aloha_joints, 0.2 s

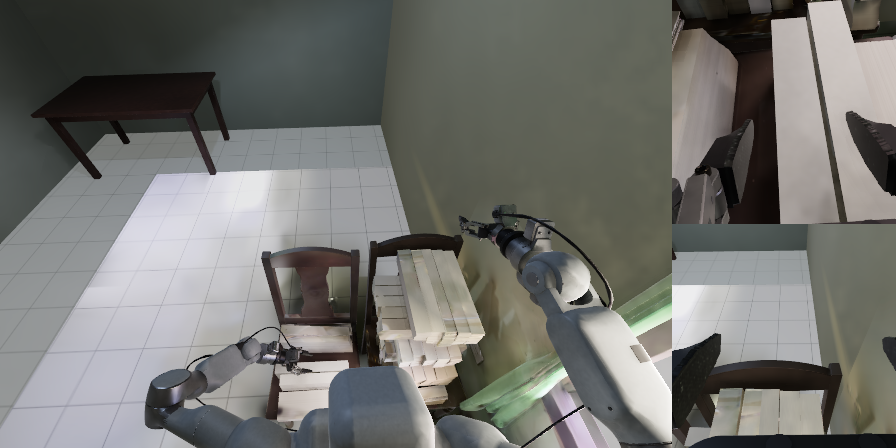R joints -36 -59 27 105 153 -35 7, 498 -350 889, 90 0 -44, 0 -100 -1, 100. L joints 0 -27 80 -84 -41 -20 40, 356 173 148, 1 -75 -67, -100 0 -1, 59. Camera -47 55 1485, 67 -1 -74, -4 -100 -2
[-0.003, -0.478, 1.398, -1.475, -0.710, -0.344, 0.698, 0.59, -0.633, -1.022, 0.478, 1.834, 2.678, -0.602, 0.120, 1.00]

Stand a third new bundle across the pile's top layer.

[0.035, -0.543, 1.405, -1.389, -0.711, -0.371, 0.686, 0.59, -0.633, -1.022, 0.478, 1.834, 2.678, -0.602, 0.120, 1.00]
